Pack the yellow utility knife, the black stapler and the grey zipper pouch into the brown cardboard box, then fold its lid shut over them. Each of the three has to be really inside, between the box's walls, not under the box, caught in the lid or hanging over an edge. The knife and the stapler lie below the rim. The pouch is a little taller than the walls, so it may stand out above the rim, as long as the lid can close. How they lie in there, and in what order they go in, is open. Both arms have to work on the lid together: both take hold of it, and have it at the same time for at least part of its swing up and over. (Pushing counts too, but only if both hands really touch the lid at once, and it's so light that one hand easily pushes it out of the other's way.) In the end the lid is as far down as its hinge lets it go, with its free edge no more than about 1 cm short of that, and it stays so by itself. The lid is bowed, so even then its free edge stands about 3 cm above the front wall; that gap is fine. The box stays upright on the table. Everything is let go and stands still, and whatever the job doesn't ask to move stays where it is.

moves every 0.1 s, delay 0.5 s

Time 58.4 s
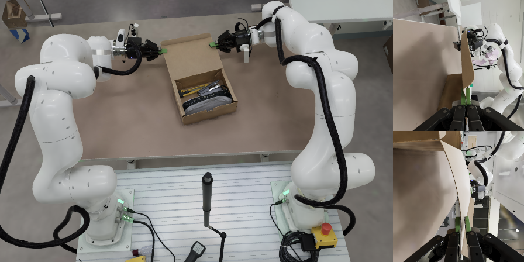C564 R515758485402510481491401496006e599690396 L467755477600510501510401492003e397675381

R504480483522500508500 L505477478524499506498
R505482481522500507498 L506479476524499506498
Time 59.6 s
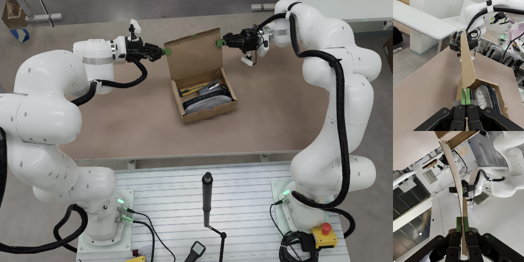C564 R521732465405490472530458414003e606674386 L474727451594527523531465412002e403648334

R507504472523500506498 L495500468506499500535
R507507473523500506498 L486496469503500500525
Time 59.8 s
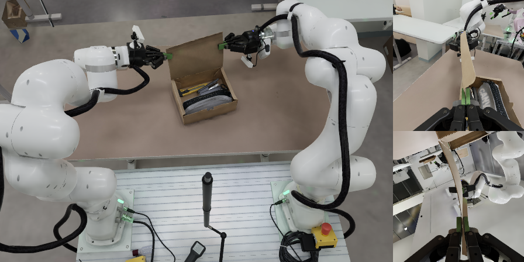C564 R522731460405490470532475409003e607672384 L476726444592527527533483407002e404646325

R507510474523500506498 L481494472501500499516
R507513475523500506498 L477489483498500498506
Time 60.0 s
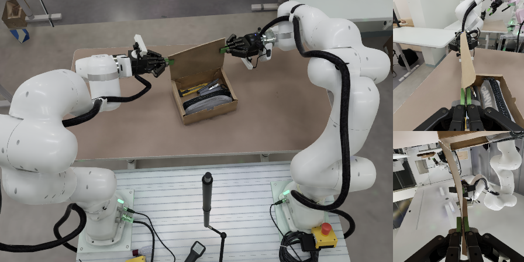C564 R524731455406491468533493406003e607669381 L477727438591527531533496406009e404646318

R506514476524500506498 L477487491496500498500
R505517479524500506498 L480484504495501498500
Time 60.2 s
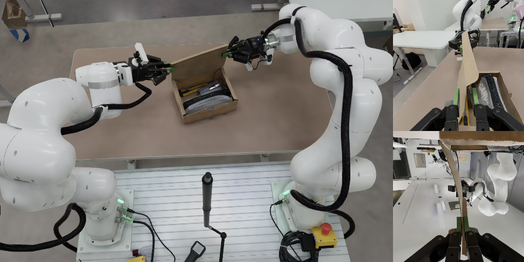C564 R525732451406492467532506406003e607667379 L477728434591526532533501406024e404646314

R505518480523500506498 L483484511494501498500
R504519483522500505514 L488487516494501498500
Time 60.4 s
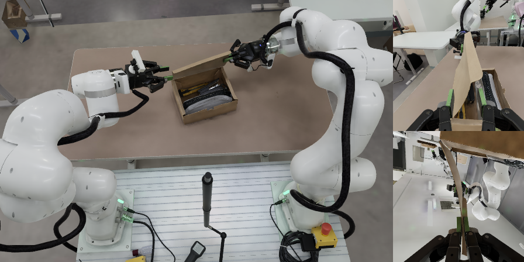C564 R527734444406494466531529409002e608664376 L474728425591526533533504406046e402648304

R503519484521500504500 L492490516495501498500
R502518487518500503500 L496494512496501498500
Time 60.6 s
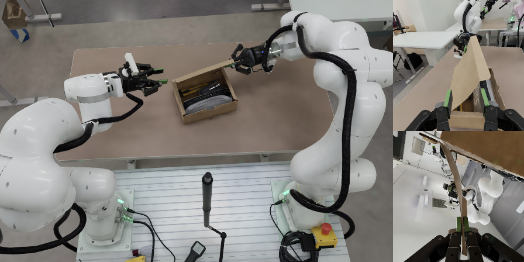C564 R528736441406495465529541414002e608663375 L470727422591526534534503406049e402649299

R503518489516500503494 L497495509497500498500
R503516493514500502490 L499497504
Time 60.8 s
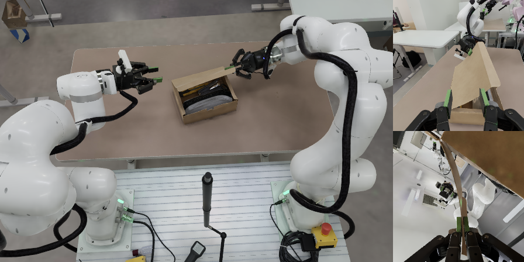C564 R529741435407497464526561426002e608662374 L465723423591526532534498406049e401649297

R502514495512500501492 L500498502
R501512496510500500500
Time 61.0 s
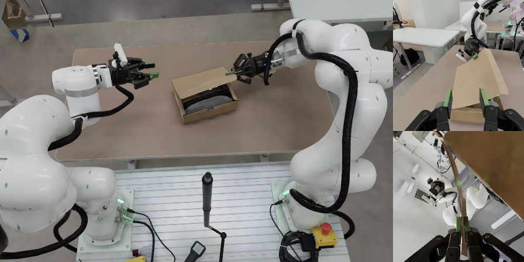C564 R530744433407498464524571434004e608662373 L463721425591527531534495406049e401649298

R500510496508499500500 L500498501
R500507497505499500500 L500498501
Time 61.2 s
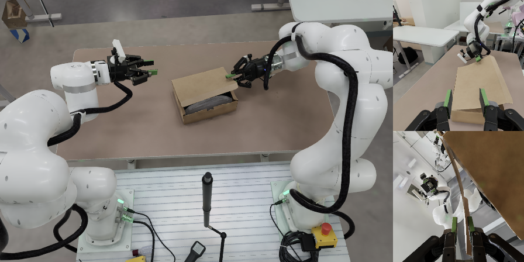C564 R530748430407501464521582447015e608662373 L461720428592526530533491406049e401648302

R500505498503500500500 L500498501
R500504499502500499510
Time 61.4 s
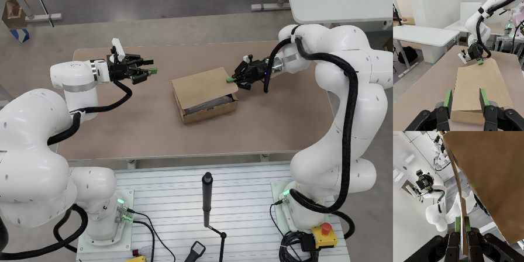C564 R531751429407503464520587455006e608662373 L461720429592526530534490406049e401648302

R500503499501500499510
R500501499500500499508
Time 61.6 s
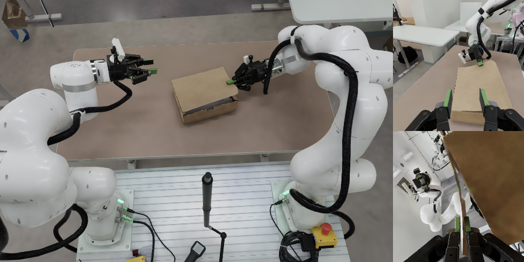C564 R531753428407505465519590461006e608662373 L461720429592526530534490406049e401648302

hold
hold
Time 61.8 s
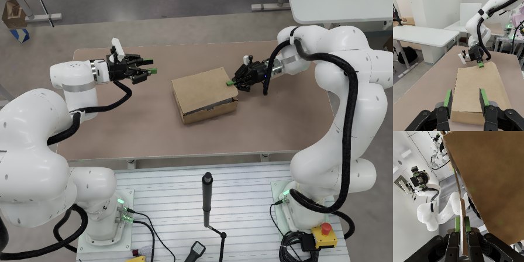C564 R531754428407505464519591464006e608662373 L461719429592526530534490406049e401648302

hold
hold
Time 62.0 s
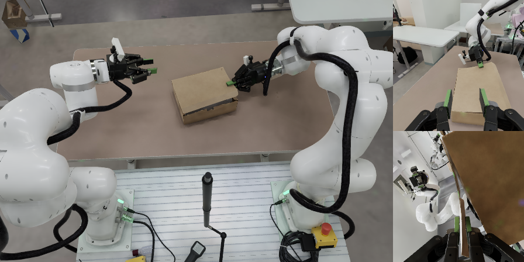C564 R531755428407506465519592465013e608662373 L461719429592526530533490406049e401648302

hold
hold
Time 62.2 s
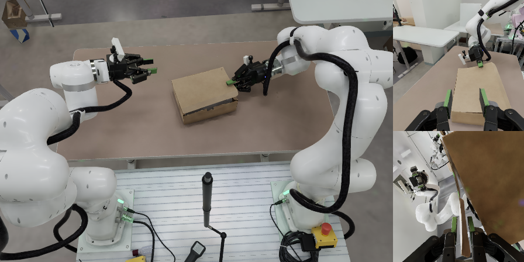C564 R531755428407506465519592465017e608662373 L461719429592526530533490406049e401648302

hold
R509500502
R518500505
R528498508
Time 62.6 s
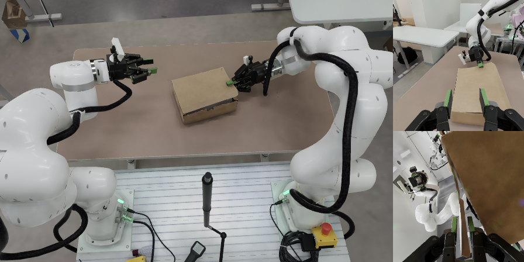C564 R531755428407507465520592465017e608662373 L461719429592526530533490406049e401648302

R531497509
R525489513500499501532
R518479516500499501532
R508470518500499500530
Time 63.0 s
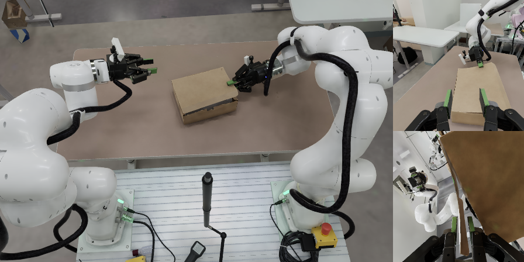C564 R533755428407507465520592465017e609662373 L461719429592526530533490406049e401648302

R503468517499500500521
R500475512499500500512
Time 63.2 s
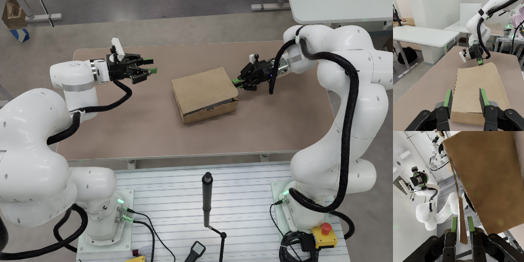C564 R537755429407507465520592465017e610662373 L461719429592526530533490406049e401648302

R500483509
R500493504
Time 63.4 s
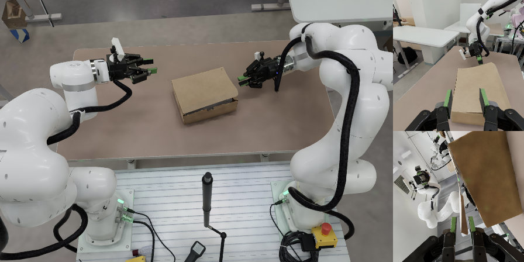C564 R544752433407507465520592465024e612662373 L461719429592526530533490406049e401648302

R500497502
hold
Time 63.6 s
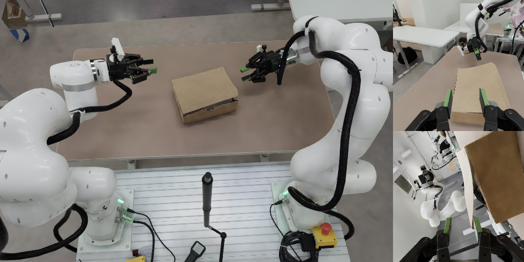C564 R545746436407507464520592466041e612662372 L461719429592526530533490406049e401648302

hold
hold
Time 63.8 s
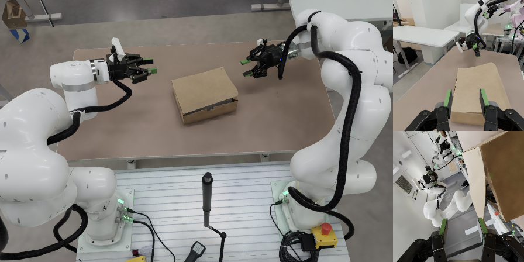C564 R545742438407507464521591465050e612661371 L461719429592526530533490406049e401648302

hold
hold
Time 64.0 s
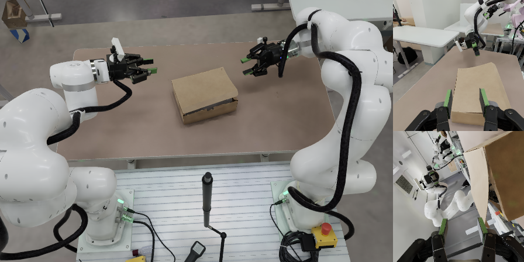C564 R545740439407507464521591465050e612661371 L461719429592526530533490406049e401648302

hold
hold
hold
